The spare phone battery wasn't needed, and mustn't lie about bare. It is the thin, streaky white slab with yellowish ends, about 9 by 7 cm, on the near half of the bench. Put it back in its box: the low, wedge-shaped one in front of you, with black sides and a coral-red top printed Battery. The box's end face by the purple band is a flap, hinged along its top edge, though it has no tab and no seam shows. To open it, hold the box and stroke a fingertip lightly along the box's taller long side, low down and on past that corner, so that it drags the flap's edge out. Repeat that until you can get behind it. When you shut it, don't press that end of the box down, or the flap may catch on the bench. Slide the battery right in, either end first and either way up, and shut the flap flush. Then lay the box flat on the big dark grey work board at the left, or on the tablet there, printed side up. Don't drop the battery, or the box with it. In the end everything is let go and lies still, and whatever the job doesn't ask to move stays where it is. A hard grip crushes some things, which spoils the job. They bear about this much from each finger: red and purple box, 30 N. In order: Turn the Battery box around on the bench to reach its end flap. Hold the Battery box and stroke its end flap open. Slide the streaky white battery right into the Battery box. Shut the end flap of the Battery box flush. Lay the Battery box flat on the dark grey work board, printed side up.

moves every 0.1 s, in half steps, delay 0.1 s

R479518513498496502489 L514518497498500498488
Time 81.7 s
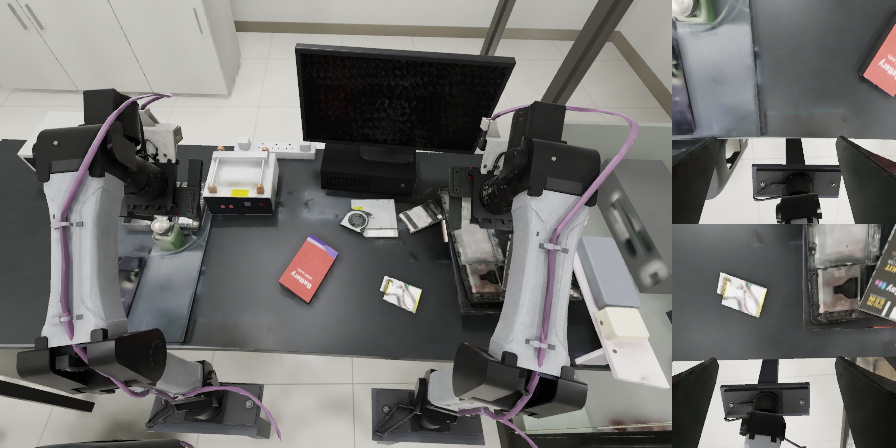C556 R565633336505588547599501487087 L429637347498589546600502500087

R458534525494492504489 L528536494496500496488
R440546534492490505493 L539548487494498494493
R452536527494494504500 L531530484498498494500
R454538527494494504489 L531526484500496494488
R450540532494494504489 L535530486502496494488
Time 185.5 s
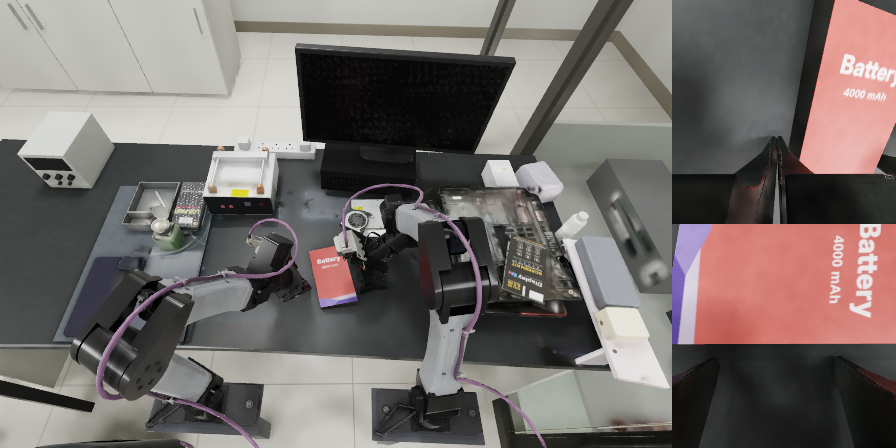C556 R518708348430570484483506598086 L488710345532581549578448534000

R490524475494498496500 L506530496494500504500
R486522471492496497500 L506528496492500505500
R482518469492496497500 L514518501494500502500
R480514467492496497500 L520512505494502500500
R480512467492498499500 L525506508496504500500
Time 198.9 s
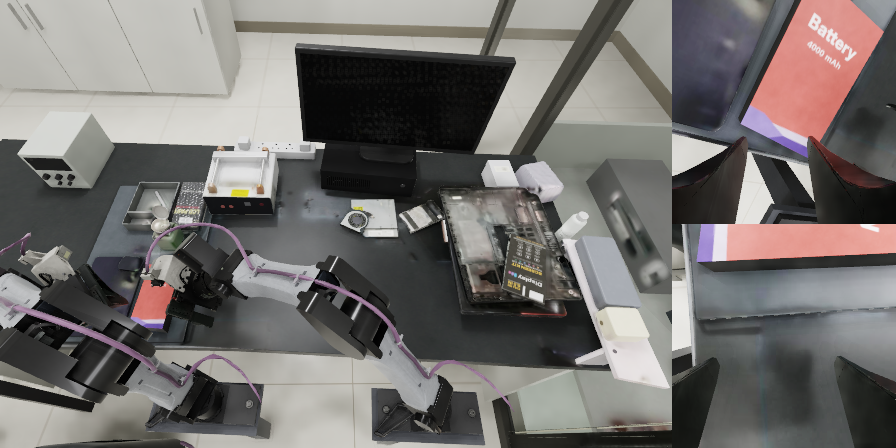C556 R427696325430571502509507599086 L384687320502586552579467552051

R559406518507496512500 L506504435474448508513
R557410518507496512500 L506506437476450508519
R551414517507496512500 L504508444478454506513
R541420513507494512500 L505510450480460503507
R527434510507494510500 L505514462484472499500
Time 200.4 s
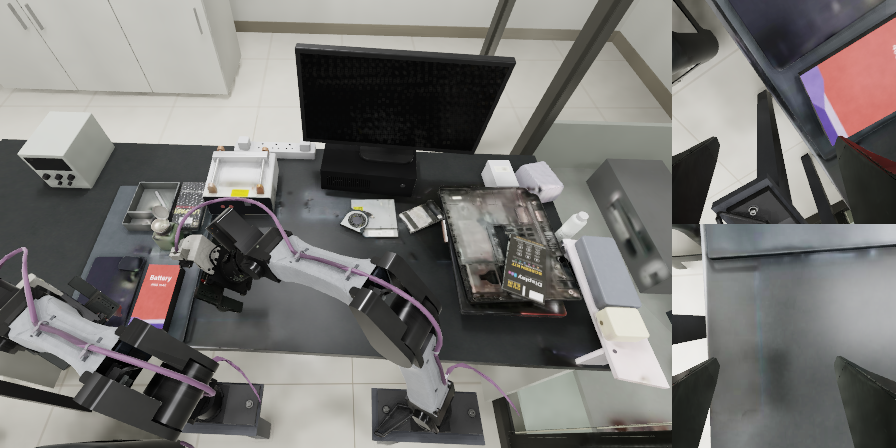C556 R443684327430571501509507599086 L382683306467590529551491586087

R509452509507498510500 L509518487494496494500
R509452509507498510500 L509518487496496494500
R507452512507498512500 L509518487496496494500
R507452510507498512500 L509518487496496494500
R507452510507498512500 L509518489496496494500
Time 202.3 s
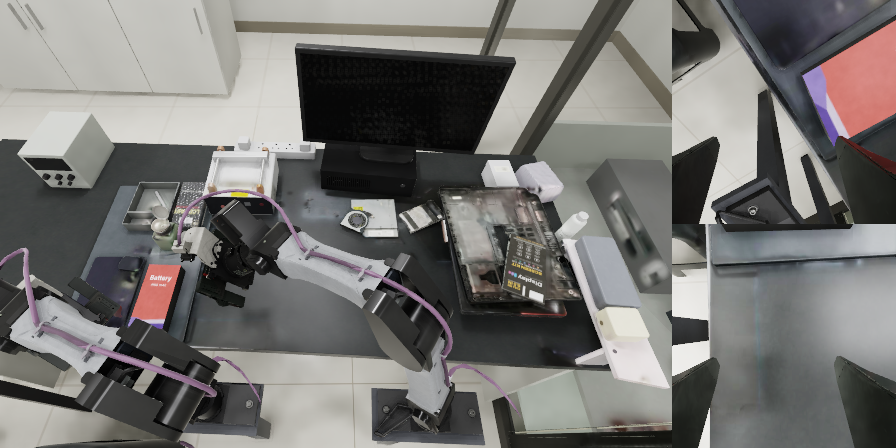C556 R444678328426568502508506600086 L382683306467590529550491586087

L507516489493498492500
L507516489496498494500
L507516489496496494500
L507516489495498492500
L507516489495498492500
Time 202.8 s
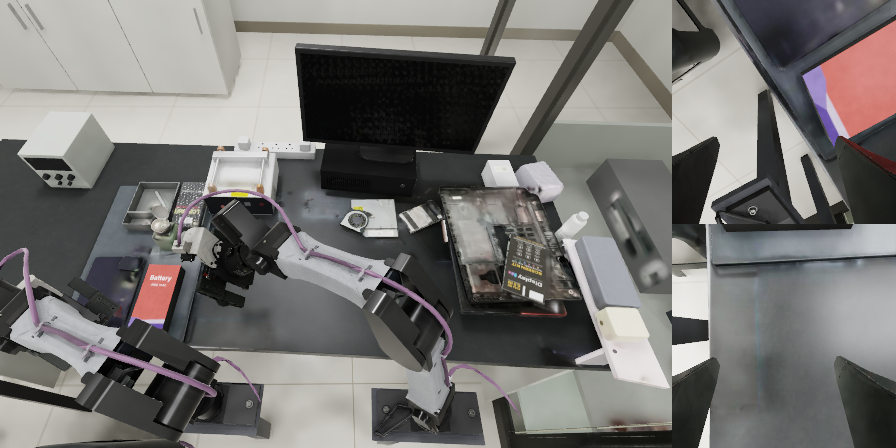C556 R444678328426568502507506600086 L382683306467590529550491586087

L507516489496498494500
L507516489496496494500
L507516489495498492500
L507516489495498492500
L507516489496498494500
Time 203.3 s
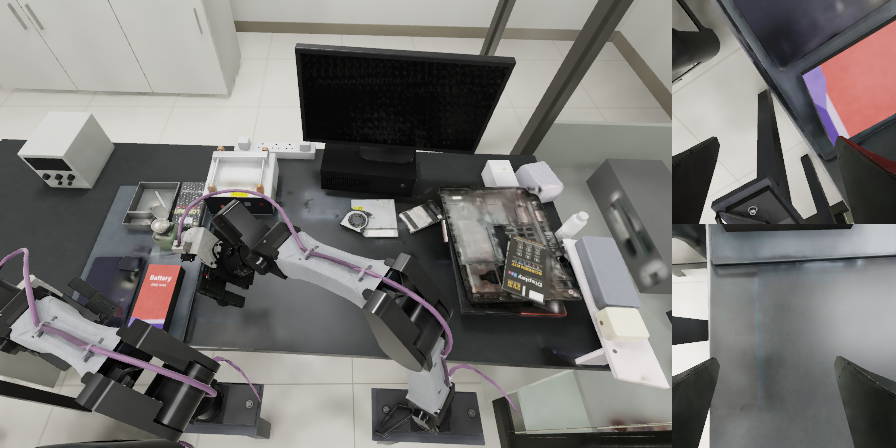C556 R444678328426568502507506600086 L382683306467590529550491586087

L507516489496498494500
L507516489495498492500
L507516489495498492500
L507516489496498494500
done
